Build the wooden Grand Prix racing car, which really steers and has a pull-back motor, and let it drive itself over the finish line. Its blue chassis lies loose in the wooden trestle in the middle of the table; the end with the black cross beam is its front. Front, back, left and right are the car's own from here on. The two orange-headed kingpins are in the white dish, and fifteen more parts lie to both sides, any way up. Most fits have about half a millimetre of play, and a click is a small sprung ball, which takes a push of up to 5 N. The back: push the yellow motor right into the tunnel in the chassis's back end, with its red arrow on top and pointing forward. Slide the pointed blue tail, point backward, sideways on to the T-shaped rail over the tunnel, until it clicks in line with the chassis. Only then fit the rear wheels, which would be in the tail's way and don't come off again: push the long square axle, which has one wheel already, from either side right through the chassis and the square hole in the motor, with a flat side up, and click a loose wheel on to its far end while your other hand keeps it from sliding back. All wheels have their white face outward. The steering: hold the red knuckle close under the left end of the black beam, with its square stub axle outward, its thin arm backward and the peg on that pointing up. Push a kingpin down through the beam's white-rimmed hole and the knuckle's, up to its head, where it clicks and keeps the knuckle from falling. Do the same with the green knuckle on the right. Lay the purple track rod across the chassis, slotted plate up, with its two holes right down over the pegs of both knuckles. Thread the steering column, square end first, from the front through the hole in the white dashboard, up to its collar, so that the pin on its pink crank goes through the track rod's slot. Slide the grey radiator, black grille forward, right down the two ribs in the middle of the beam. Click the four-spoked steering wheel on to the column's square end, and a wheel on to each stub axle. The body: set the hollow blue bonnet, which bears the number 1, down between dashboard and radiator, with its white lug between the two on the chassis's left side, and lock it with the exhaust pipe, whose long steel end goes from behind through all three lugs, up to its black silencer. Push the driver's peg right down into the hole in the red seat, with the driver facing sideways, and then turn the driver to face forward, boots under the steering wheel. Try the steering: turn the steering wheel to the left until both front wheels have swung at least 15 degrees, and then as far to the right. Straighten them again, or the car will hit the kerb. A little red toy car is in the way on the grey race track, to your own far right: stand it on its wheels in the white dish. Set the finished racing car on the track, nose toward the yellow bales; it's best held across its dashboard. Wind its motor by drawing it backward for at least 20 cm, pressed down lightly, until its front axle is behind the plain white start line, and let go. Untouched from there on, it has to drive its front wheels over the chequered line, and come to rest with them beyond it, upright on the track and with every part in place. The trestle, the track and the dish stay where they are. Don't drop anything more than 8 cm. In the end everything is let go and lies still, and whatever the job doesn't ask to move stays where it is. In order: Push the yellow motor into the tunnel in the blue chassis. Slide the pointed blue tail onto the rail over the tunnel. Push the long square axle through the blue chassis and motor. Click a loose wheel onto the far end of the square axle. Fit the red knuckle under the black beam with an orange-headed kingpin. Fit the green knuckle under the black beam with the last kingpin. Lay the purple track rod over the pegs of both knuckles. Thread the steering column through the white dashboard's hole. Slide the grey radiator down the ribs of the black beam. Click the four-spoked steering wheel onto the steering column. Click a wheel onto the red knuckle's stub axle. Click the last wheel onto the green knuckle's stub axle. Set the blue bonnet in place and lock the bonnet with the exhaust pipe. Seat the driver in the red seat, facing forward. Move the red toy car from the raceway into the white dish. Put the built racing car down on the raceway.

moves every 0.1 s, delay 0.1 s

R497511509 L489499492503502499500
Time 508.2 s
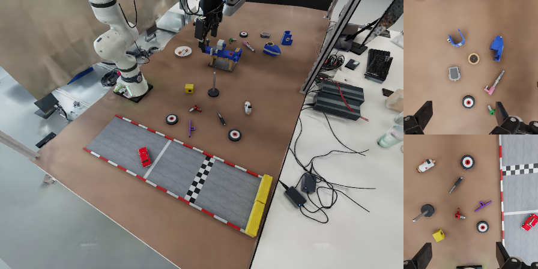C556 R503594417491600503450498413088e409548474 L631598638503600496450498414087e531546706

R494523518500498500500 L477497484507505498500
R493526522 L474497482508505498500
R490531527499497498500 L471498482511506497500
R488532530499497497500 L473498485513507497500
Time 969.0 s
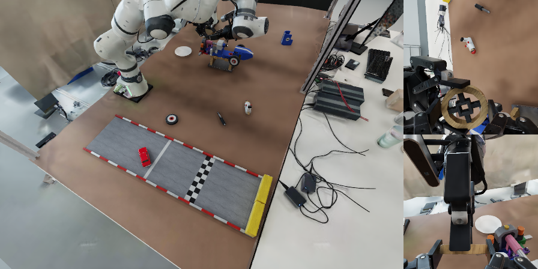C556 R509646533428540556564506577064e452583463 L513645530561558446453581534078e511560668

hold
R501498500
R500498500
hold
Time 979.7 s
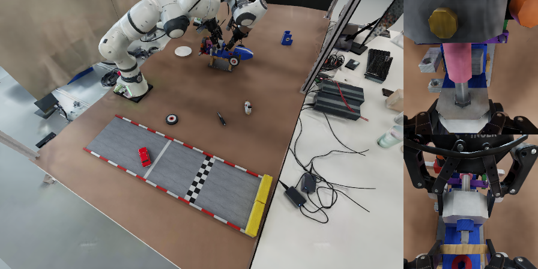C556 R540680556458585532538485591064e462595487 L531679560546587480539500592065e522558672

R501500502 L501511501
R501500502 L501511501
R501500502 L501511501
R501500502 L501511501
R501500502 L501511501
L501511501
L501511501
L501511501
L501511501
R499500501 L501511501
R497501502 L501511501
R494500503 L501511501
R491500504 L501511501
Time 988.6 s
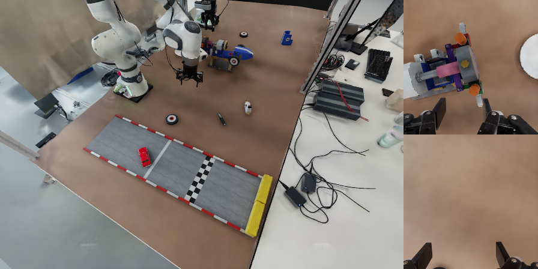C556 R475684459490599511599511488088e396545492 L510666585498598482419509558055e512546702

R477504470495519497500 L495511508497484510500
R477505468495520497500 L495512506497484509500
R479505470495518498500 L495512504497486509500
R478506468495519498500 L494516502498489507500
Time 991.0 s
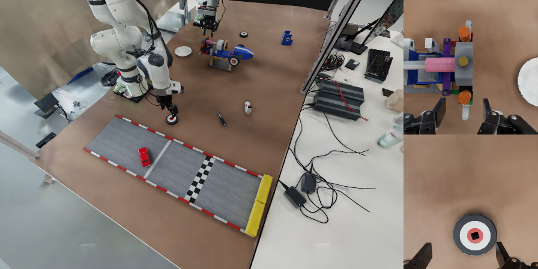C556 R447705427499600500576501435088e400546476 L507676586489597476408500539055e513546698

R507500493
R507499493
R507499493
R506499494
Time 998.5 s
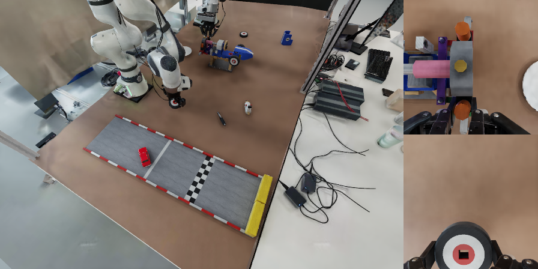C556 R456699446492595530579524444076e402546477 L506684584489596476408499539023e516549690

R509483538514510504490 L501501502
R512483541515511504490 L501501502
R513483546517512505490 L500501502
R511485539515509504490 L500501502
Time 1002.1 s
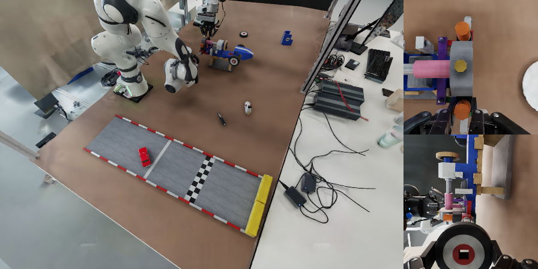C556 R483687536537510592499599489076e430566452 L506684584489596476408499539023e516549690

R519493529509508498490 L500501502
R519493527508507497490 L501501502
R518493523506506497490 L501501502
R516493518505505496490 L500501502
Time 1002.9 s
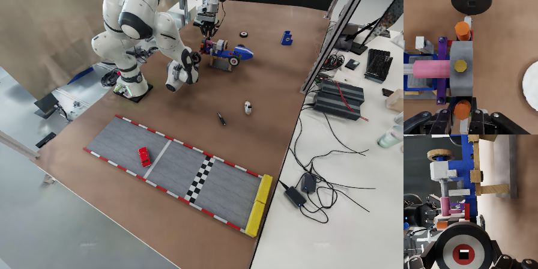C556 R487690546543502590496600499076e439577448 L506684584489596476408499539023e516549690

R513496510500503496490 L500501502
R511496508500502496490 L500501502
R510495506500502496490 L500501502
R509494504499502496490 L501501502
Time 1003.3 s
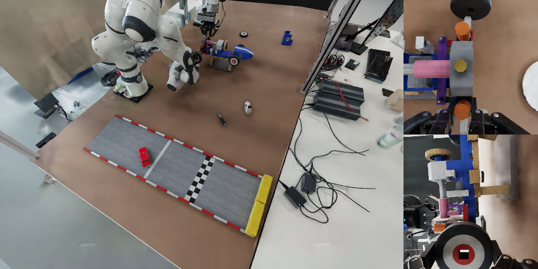C556 R489691548543501590497600500076e441579448 L506684584489596476408499539023e516549690

R508493502499502496490 L501501502
R508493501499502497490 L500501502
R508493501499502497490 L500501502
R506493502499502497490 L500501502
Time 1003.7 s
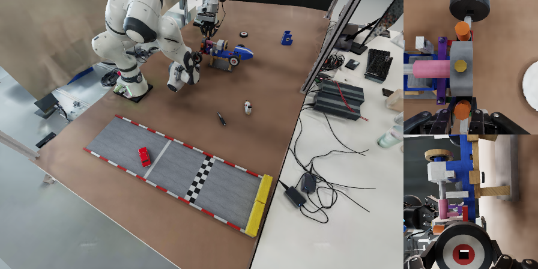C556 R490691548544501590498600500076e442579448 L506684584489596476408499539023e516549690

R504493502 L501501502
R502493502 L501501502
R500494500 L500501502
R500495499 L500501502
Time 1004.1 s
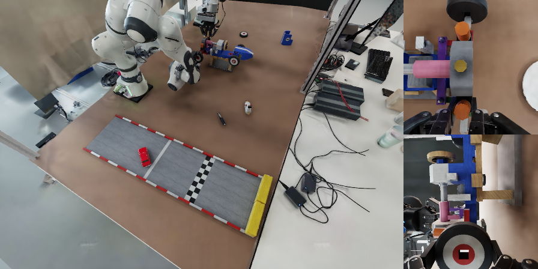C556 R491690549545501589500600499076e442579448 L506684584489596476408499539023e516549690

R499496498 L500501502
R498497499 L501501502
R497498499 L501501502
R497499500 L500501502
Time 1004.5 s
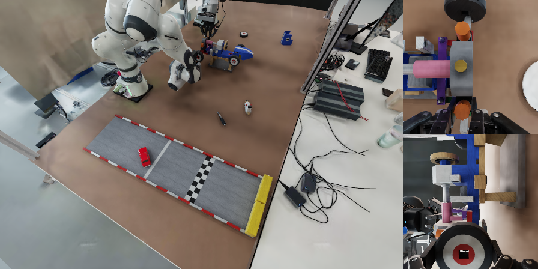C556 R491689549545501589501600499076e441578449 L506684584489596476408499539023e516549690

R498500500 L500501502
L500501502
L501501502
L501501502
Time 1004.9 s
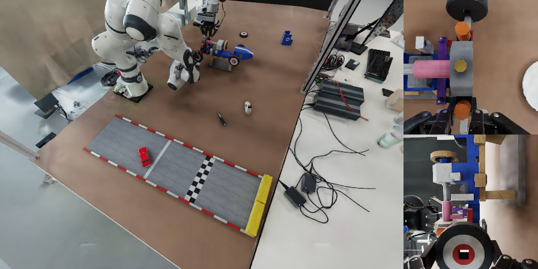C556 R491689549545501589500600499076e441578449 L506684584489596476408499539023e516549690

L500501502
R500500501 L500501502
R499500504 L500501502
R500500505 L501501502
R501500507 L501501502
R501500506 L500501502
R501500505 L500501502
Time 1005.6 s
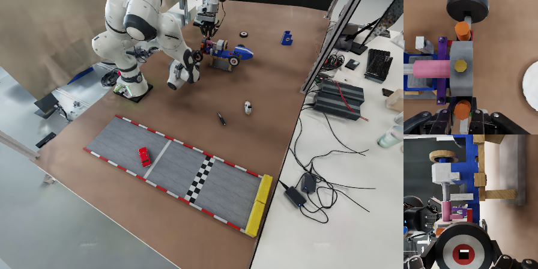C556 R491689550546501589499600500076e441578450 L506684584489596476408499539023e516549690

R501500503 L500501502
R501500502 L501501502
R501500502 L501501502
R502501501 L500501502
R501501501 L500501502
R501501500 L501501502
R502501500 L501501502
R502502500 L500501502
R501502500 L500501502
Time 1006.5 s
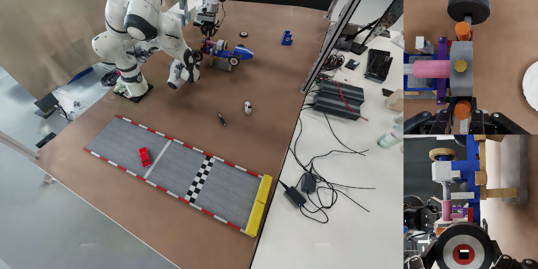C556 R491689551545500589500600500076e442578450 L506684584489596476408499539023e516549690

L501501502
L501501502
R500502501 L500501502
R500502501 L500501502
R500502501 L501501502
R500502501 L501501502
L500501502
L500501502
L501501502
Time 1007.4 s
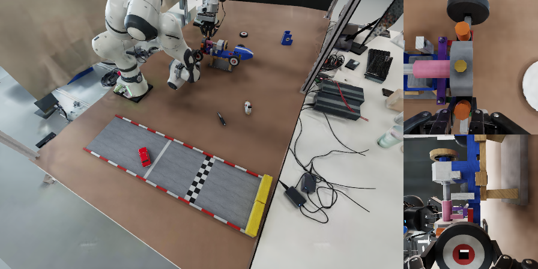C556 R491689551546500589500600500076e442578450 L506684584489596476408499539023e516549690

L500501502
L500501502
L500501502
L501501502
L501501502
R499500498 L500501502
R498501496 L500501502
R499501498 L500501502
R500500500 L501501502
L501501502
L501501502
L500501502
L500501502
L501501502
L501501502
L500501502
L500501502
R501500501 L501501502
R501500503500501500490 L501501502
R503500505 L500501502
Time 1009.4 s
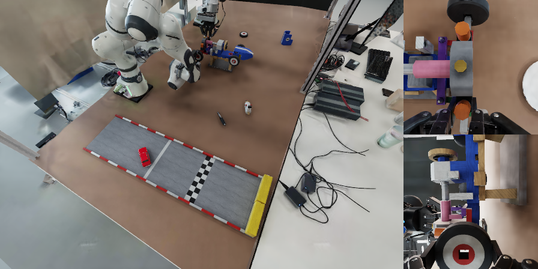C556 R491690551546501589500600499076e442578450 L506684584489596476408499539023e516549690

R503500508 L500501502
R503499508 L500501502
R502500506 L501501502
R502500503 L501501502
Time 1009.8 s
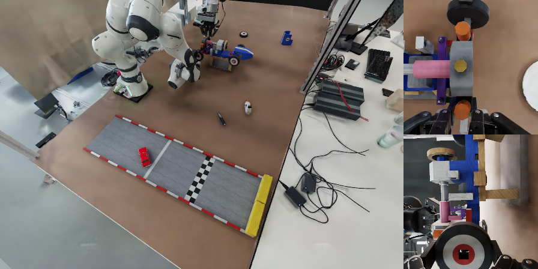C556 R492689553546501589500600499076e443579451 L506684584489596476408499539023e516549690

R502500501 L500501502
R502500501 L500501502
R502500501 L501501502
R501500502 L501501502
L500501502
L500501502
L501501502
L501501502
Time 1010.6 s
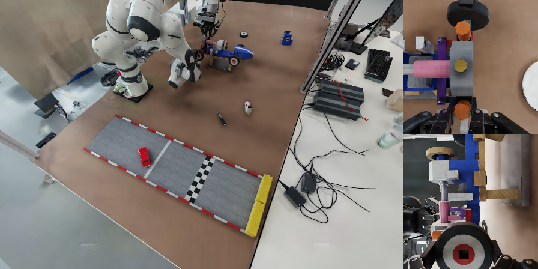C556 R492689554546501589500600499076e443579451 L506684584489596476408499539023e516549690

L500501502
L500501502
L501501502
R500498502498500501490 L501501502
R502497506497500501490 L500501502
R502495509500496505490 L500501502
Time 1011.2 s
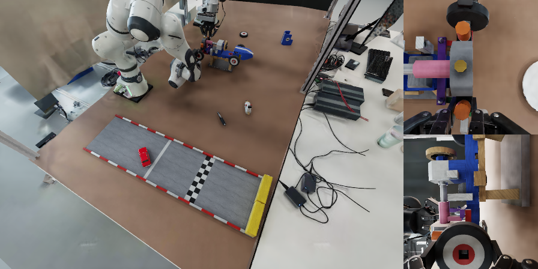C556 R493690554547501588499600499076e443579451 L506684584489596476408499539023e516549690

R502493511504492508490 L501501502
R501493508505493503490 L499499499
R501493507505494498490 L497498496499500500490
R499494506505496494490 L496497494
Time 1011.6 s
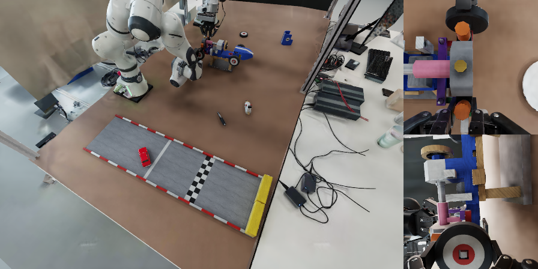C556 R494689556544501590497600500076e444579451 L506684584489596476408499539023e516549690

R498495504504499492490 L495496492498500500490
R498495501503502489490 L494495490
R497495500502504487490 L492494487497501501490
R498495500502504490490 L492494487497501501490
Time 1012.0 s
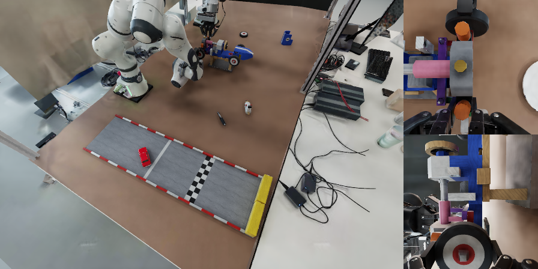C556 R494689557544498590505600500076e445582451 L506684584489596476408499539023e516549690

R498495499502506497490 L492494487497501501490
R499495499501507503490 L492494487497501501490
R497495499501505510490 L492494487497501501490
R496494499500502516490 L493494487497501501490
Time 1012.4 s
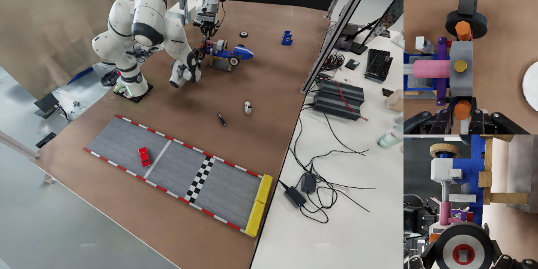C556 R494689557549497587505600500076e446583450 L506684584489596476408499539023e516549690

R495494498499497511490 L493494487497501501490
R495494497498492506490 L493494487497501501490
R496494497499494499490 L493494487497501501490
R496494498501496496490 L493494487497501501490
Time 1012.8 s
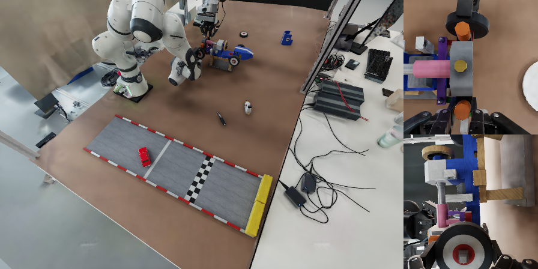C556 R494689557548501588498600500076e444580451 L506684584489596476408499539023e516549690

R496496498501497497490 L493494487497501501490
R496496498501498497490 L493494487497501501490
R497496498502498498490 L493494488497501501490
R497496498502498498490 L493494488497501501490
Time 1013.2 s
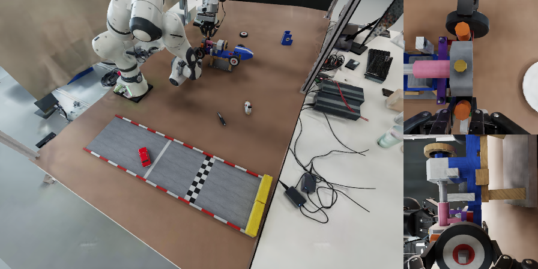C556 R494689557547501588499600499076e444580452 L506684584489596476408499539023e516549690

R497496498502498498490 L493494488497501501490
R498496498 L493494488497501501490
R498496499 L493494488497501501490
R498497500 L494494489
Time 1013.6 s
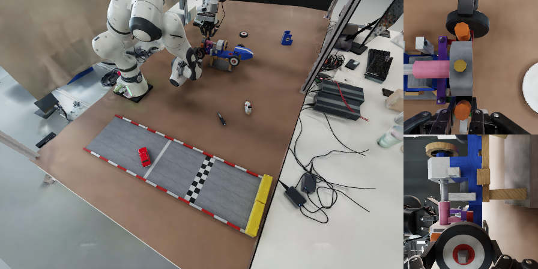C556 R494689557546500589501600500076e444580452 L506683583489596475408500539023e516549690

R499497501 L495494489
R499497501 L495494490
R499497501 L495494490
R499497502 L495494490
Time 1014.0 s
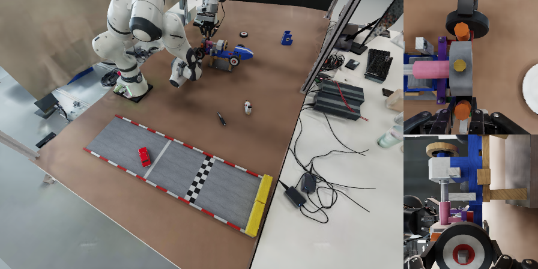C556 R494689556546499589501600500076e444580452 L505683583489596475408500539023e516549690

R499499501 L498497496499501500490
R500501500500501500490 L501500501500500500490
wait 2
R500501500500500500514 L500500501500500500516
R500501500499500500512 L500500501500500500516
R500501500499500500512 L500500501500500500516
R500502499499500500507 L500501503501500500510
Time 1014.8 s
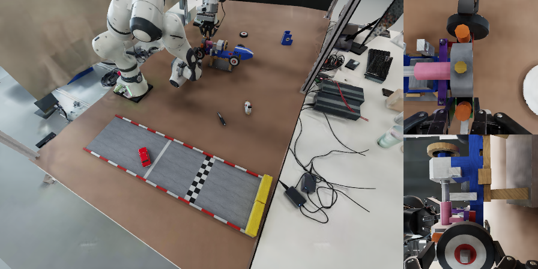C556 R494688557546498589501600502089e445580452 L505683582489596474408500539039e516549690

R500504498 L500502504
R500504497 L500502504
R500504497 L500502504
R500504497 L501502504
R500503498 L501501504
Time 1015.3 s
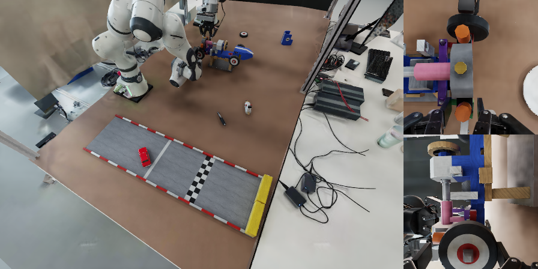C556 R493688557546498589501600501088e445580452 L505683583489596474408500539040e516549690

R500503498 L501500503
R500503499 L501500503
R500502499 L501499502
L501499502
R493501486 L502485505
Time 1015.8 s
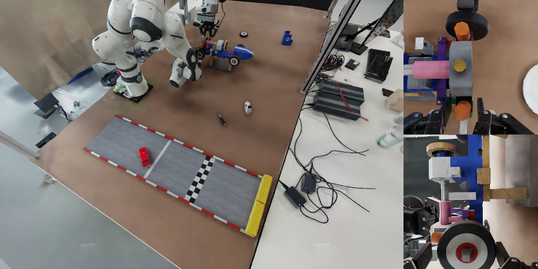C556 R493689557546499589501600501088e444580451 L505684583489596475408500539040e516549691

R487500473 L503470508
R485499470 L504466508
R484495469499497500468 L511460515500498500540
R484491473499493500468 L517460522500497500540
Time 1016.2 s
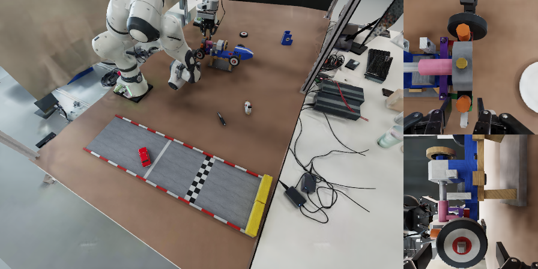C556 R490691549545501589501600498086e442579450 L506677585489596476407499538042e514547696

R485488478499489500470 L521463527500496500540
R489486484498487500480 L529473533501492499536
R492484490497485500489 L534482537502489499526
R495483494496484500500 L537490540503486499517
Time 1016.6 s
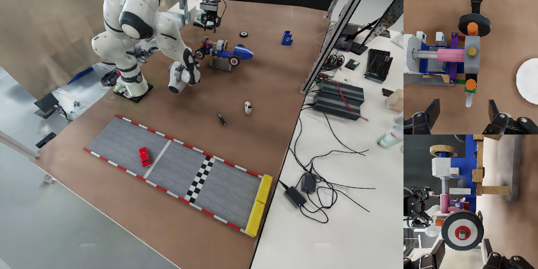C556 R486690544535504594503600495056e438575449 L512669591490597476405498532080e510545706

R498486497497488500500 L528494531502489500507
R499487499496487500500 L528497531502487500500
R498488502495486500500 L528499532502486500500
R498488503494484500500 L533501535503484500500
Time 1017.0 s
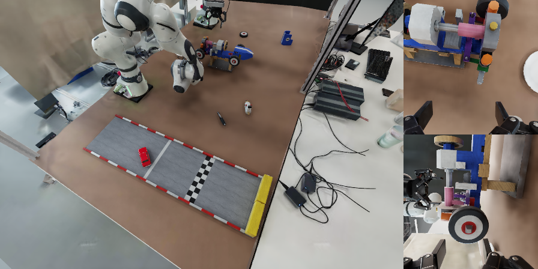C556 R485687542523508597506599491056e436570453 L521669600492597478402497521087e508544714

R500490503495488501500 L526500528502487500500
R500490503494488500500 L528500528502486500500
R499490504493487500500 L529502530502485501500
R499489504492485500500 L533503534502484501500
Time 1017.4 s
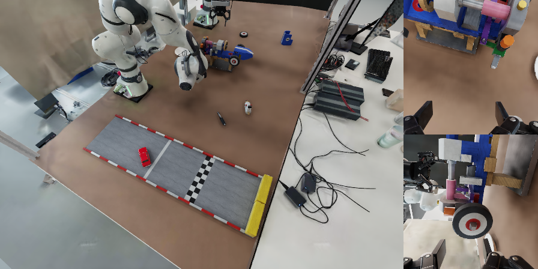C556 R485685542511513598509599486056e434566457 L529670608494598481400496509087e506544719

R501491504493489500500 L526502527501487500500
R502490505492489500500 L527503528502487500500
R500491505491488499500 L528504529502485500500
R500491506490486499500 L533506533503484500500
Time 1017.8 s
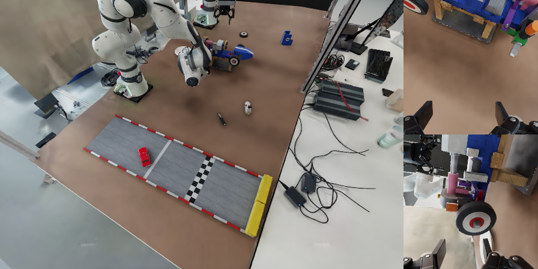C556 R485683542500520598513597480056e432563462 L537672616496598482400495496087e504545722

R501492505492490500500 L526504526502487500500
R502492506491490499500 L527505527502487499500
R501492506490489499500 L529506528503486499500
R501492506489488498500 L534508533503484499500
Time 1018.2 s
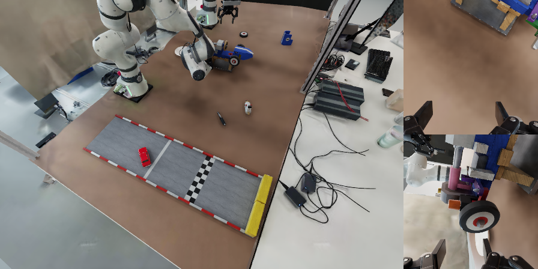C556 R485681543491528596518595474056e430560466 L545674624496599484402494483087e503545723

R501493506491491499500 L528506527503488499500
R502492506490491498500 L530507528503487499500
R501493506489490497500 L531508529504487498500
R502492506488489497500 L536510533504485498500
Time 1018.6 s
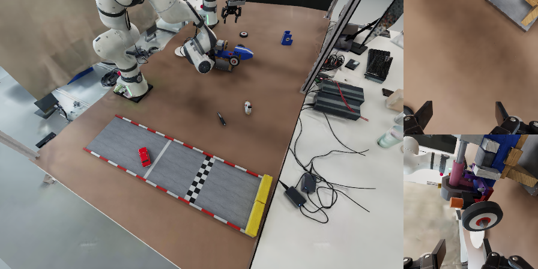C556 R486680544482537591525591468056e428558471 L552677631497599486405493470087e503545723

R502493506491492498500 L529507526503488498500
R502492506490492497500 L530509527503488498500
R502493506489491496500 L532511527504487498500
R502493506488490496500 L536514531504485498500
